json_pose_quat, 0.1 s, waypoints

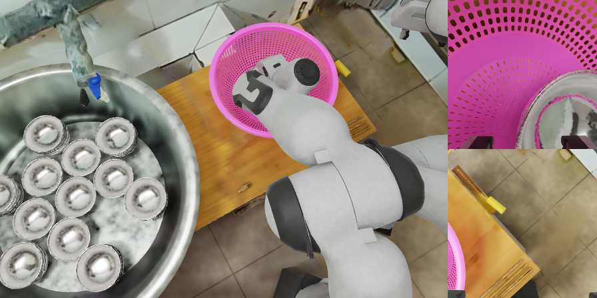R 39 -511 343, -1 -1 -100, -99 -13 1, 78. L 345 -382 68, 25 -20 -95, 73 -61 32, 44. Camera 313 110 995, 11 -27 -96, -93 -37 0
{"right": {"position": [0.039, -0.511, 0.343], "rotation": [0.009, 0.751, -0.660, 0.000], "gripper": 0.078}, "left": {"position": [0.345, -0.382, 0.068], "rotation": [0.147, 0.894, 0.418, 0.072], "gripper": 0.044}}

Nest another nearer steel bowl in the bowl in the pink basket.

{"right": {"rotation": [0.008, 0.751, -0.660, 0.002]}, "left": {"position": [0.356, -0.352, 0.151], "rotation": [0.147, 0.891, 0.424, 0.065]}}
